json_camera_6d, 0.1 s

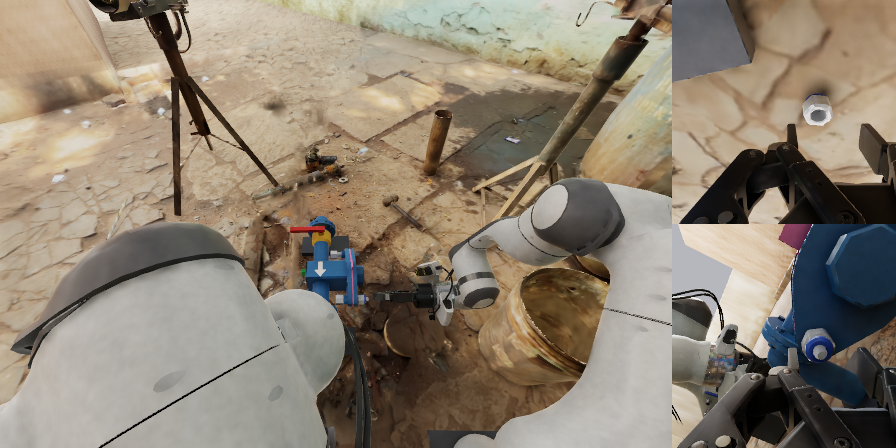R 128 223 787, -100 2 -1, -1 23 97, 48. L -179 422 735, -32 54 78, -23 75 -62, 52. Camera 919, -1 -64 -76
{"right": {"position": [0.128, 0.223, 0.787], "rotation": [-0.018, -0.974, 0.228, -0.010, 0.228, 0.974], "gripper": 0.048}, "left": {"position": [-0.179, 0.422, 0.735], "rotation": [0.920, 0.375, 0.117, -0.227, 0.751, -0.621], "gripper": 0.052}}

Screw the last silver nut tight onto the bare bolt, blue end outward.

{"right": {"position": [0.128, 0.223, 0.787], "rotation": [-0.018, -0.974, 0.228, -0.010, 0.228, 0.974], "gripper": 0.048}, "left": {"position": [-0.191, 0.439, 0.758], "rotation": [0.897, 0.436, 0.072, -0.305, 0.729, -0.612], "gripper": 0.052}}
